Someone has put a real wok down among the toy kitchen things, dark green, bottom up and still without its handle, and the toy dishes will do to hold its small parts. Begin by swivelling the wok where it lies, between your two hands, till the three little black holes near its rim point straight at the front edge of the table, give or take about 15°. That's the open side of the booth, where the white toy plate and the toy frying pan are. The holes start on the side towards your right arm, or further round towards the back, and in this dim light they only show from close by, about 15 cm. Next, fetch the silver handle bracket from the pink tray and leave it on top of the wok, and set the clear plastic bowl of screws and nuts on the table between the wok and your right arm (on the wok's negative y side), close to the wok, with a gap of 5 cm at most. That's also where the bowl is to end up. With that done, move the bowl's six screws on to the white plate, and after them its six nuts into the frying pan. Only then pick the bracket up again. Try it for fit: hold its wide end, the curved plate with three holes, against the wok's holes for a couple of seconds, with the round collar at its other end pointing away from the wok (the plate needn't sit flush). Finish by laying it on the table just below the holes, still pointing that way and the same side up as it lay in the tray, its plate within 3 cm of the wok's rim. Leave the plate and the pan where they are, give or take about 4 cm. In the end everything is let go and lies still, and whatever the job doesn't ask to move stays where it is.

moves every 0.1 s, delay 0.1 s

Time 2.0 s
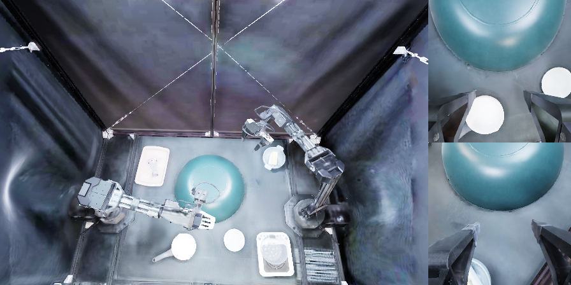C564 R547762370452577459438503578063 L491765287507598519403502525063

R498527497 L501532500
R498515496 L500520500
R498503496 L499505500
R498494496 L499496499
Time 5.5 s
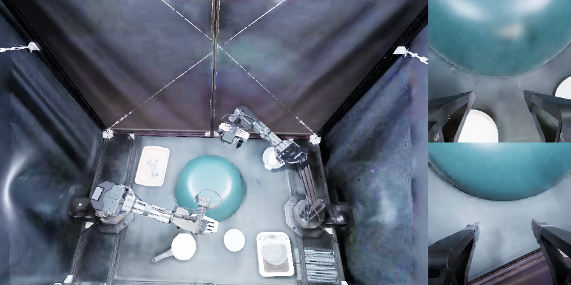C564 R526783380484592464409501541063 L494788286505598520402500521063

R458514497516480496500 L502522501
R475518498511488498500 L502519501
R486519499507494500500 L501518501
R495518503504498502500 L500514502
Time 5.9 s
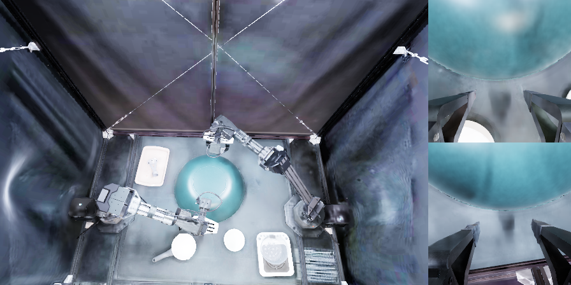C564 R513795379498597475402503520063 L494797285505598520402500521063

R498519501502499502500 L501511503
R498511498 L501506504
R498505496 L501503505
R497499495 L501502506
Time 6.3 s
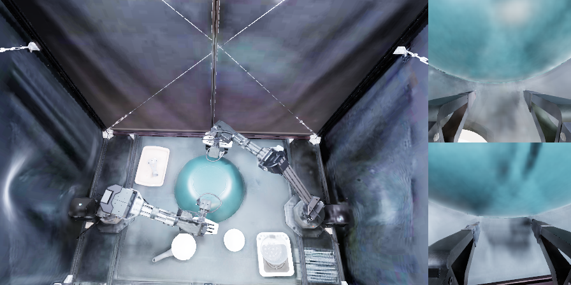C564 R513805379498597477402503520063 L494802285505598520402501522063

R496498495 L501502508
R496496490 L502500510
R495495487 L503497513
R491495478500496501500 L503496517501497499500
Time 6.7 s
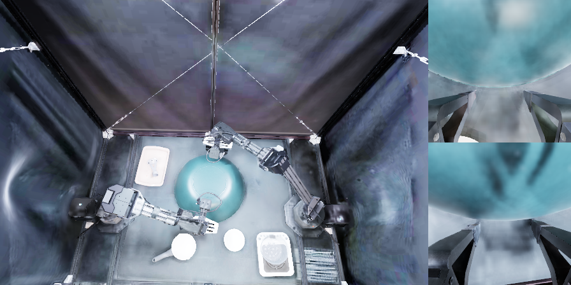C564 R513806379496597478402501521062 L495804287505598520402501521063

R486496471499494500500 L503496521502496499500
R482497463498492500500 L502496523502496499500
R479497458497491499500 L502496528502495499500
R479499456496491499500 L502496531502495500500
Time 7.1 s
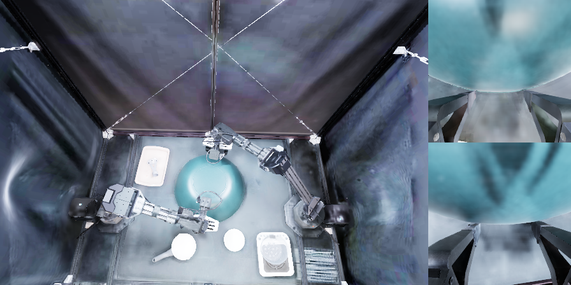C564 R513807378496598479402500521062 L495804288505598520402501520063

R477499452496490499500 L502497535502494500500
R481499453496493499500 L495497536502497500500
R486500453496495498500 L490497536503500501500
R491499453496500499500 L483496537503505501500
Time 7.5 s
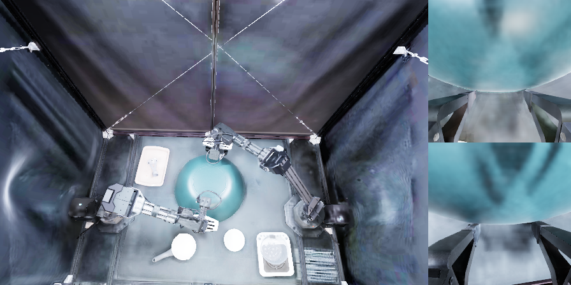C564 R513807378496598479402500522062 L495804288505598519402501520063

R495498451495504499500 L477495538503508501500
R498497451495506499500 L476495540503510500500
R499497451494507499500 L477494540503511499500
R498495452494508500500 L478493542503511499500
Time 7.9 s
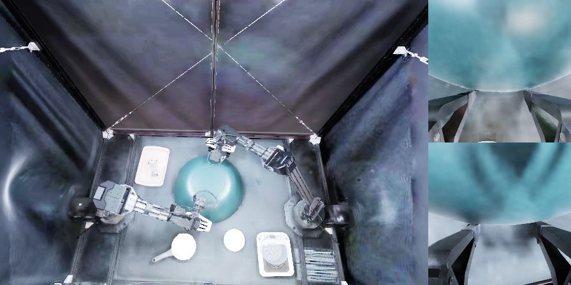C564 R517806376494598481406501534063 L487804290507598518406501534063

R498495453495508500500 L479493543503511499500
R499494453495508500500 L482493545503510499500
R499494454495509501500 L483493544503510498500
R498493454495509502500 L486492543503510498500
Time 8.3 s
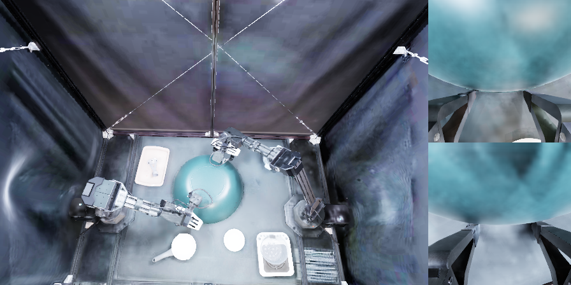C564 R523806374492598482413502549063 L478804294510598516414500551063

R498493454495510502500 L487492541503511497500
R499492454496510502500 L489491540503511497500
R498491453496510502500 L490492539502510497500
R497491453496510502500 L492492538502510497500
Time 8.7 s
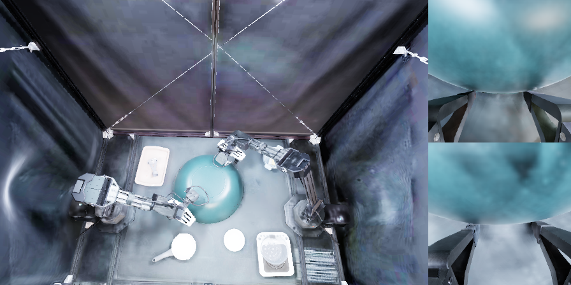C564 R530806370490598484422502563063 L472803300512598515425500566063

R497490454496510503500 L493492538502511497500
R496490454497510503500 L494492538502511496500
R495489454497510503500 L494492537502511496500
R494489454497510503500 L495492536502510496500
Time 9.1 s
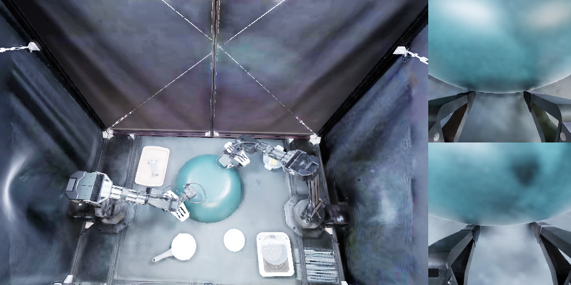C564 R536806365487598486435502576063 L467802306515598512438499578063

R494489455497510503500 L497491535501511495500
R493488455498509504500 L499491534501511495500
R492488454498509504500 L500491533502511495500
R490487455499509504500 L502491531502511495500
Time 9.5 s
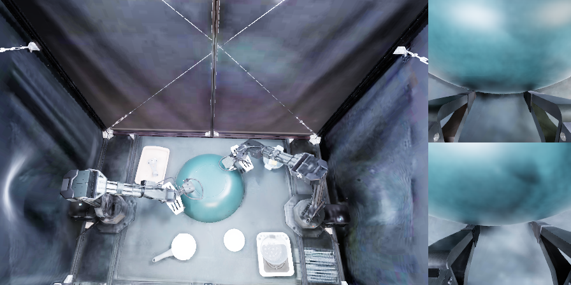C564 R541805359485598488451503587063 L464802314516598510452499588063

R490488455499509504500 L502491531501511495500
R488488457499509504500 L504491530501512495500
R489488458500509504500 L505490529502512494500
R488487459500510504500 L507490529502513494500
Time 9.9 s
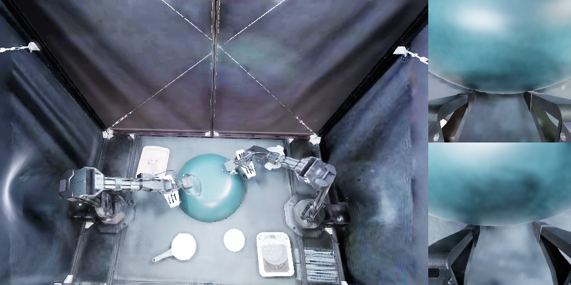C564 R545805352484598491466503594063 L461802322517598507468499595063

R488487461500510505500 L509490527502513494500
R487487462500510505500 L511489527502512494500
R500500500500500500500 L500500500500500500500
R500500500500500500500 L500500500500500500500
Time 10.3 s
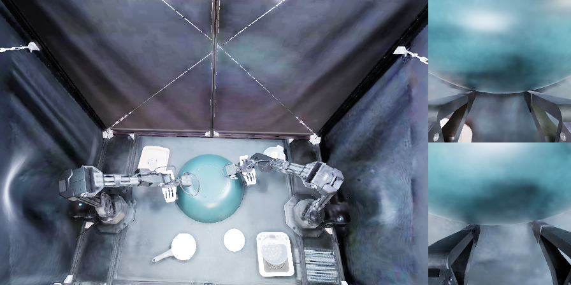C564 R546804345484598493480503598063 L459802327517599504481499598064

R498498500 L502499495
R496493497 L501498499500503499500
R497493496 L502498500
R496494497
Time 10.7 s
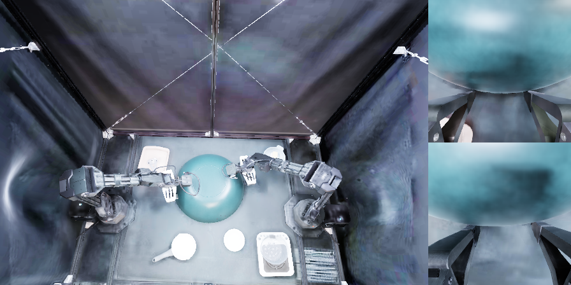C564 R547805345485599493480504598063 L459802327516599505481498598064

R496494497 L501498500
R494490492502498504500 L505499496500499496500
R492486487503497507500 L509499492500498493500
R489485487503497507500 L510498494500499493500
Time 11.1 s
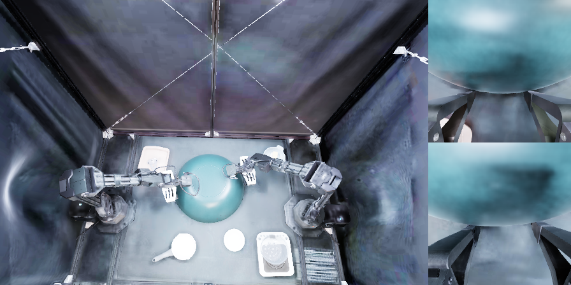C564 R547806345484598493481504598063 L459802326517598505480499598064

R488486488502497506500 L511495495501501494500
R486487488501496504500 L512494495500501495500
R485487488501496505500 L513493496501501495500
R484487486501496505500 L514493497501501495500
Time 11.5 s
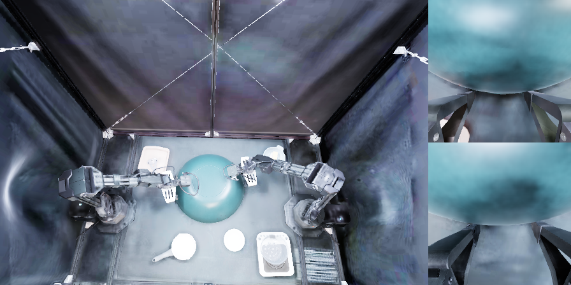C564 R547805344482598494480502598063 L459803326519598505479499598064

R483488483501495504500 L514493498501501495500
R483488481501497504500 L514492505501503494500
R484488477500499504500 L512492511501505495500
R486487473500503505500 L512492517501509495500
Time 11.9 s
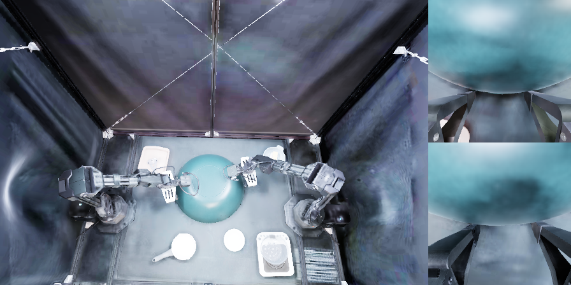C564 R547805343482598495481502598063 L459803326519598505480499598064

R487487472500507505500 L513491523501511495500
R487487472501509505500 L513491525501512495500
R487488474501510505500 L515490526502511495500
R487488478501508505500 L516490523502508495500
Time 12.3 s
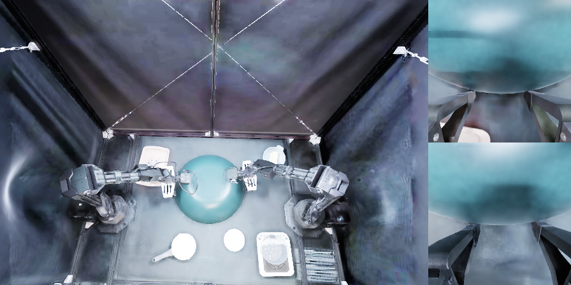C564 R547804338482598496492502600063 L458802332519598501496500600064

R488488482501506505500 L517491520502506495500
R487488487502503505500 L517491515502503494500
R487489490502500505500 L515491511501500494500
R486490491501498506500 L515491508501499495500
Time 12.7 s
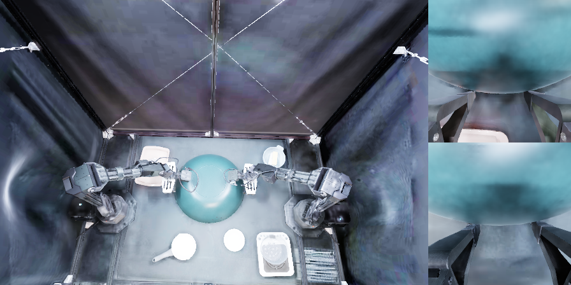C564 R548804335482598498501502600063 L459802336519598500505500600064

R487490492501498506500 L515491508502499495500
R486489492501498505500 L515491507502499495500
R486489492501498505500 L515491508502499494500
R486489492501498505500 L515491508502499494500
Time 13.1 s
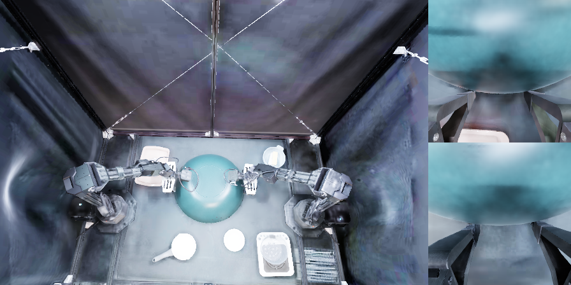C564 R548804335482598499501502600063 L459802336519598499505500600064

R486489492501498505500 L515491507502499494500
R486489492501498505500 L515491507502499495500
R486489492501498505500 L515491507502499495500
R486488489502501505500 L516491511502501494500
R487489486501503505500 L517491515502504494500
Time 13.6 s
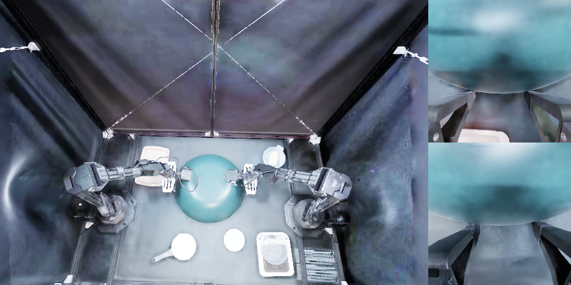C564 R548804334482598499502502600063 L459802337519598499505500600064

R487488481501507506500 L519490520502508495500
R487487477502510506500 L519490522502510495500
R485487474502511506500 L521490522502512495500
R484487474502511506500 L522490522501513495500
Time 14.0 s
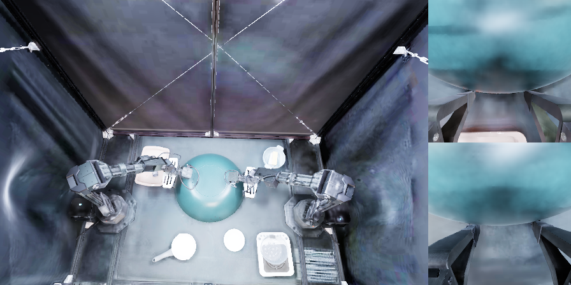C564 R548803330482598501515501599063 L460802342519598497517500599064

R483487475502511506500 L523490520501513495500
R483487476502511506500 L525490518501514495500
R483487481502508506500 L523491512501512495500
R485487485502506506500 L522491508501510495500
